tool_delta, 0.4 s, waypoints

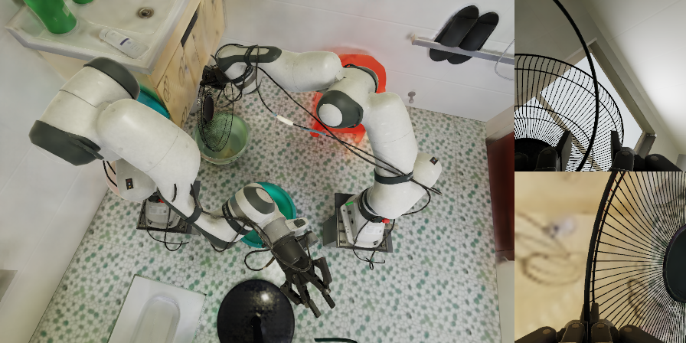R -228 914 790, -80 59 15, 57 81 -14, 5. L 164 666 -72, 50 -15 -85, 68 -54 50, 40. Camera 1514, 1 93 37, 100 -2 0

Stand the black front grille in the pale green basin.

R502498509506502498495 L500500500
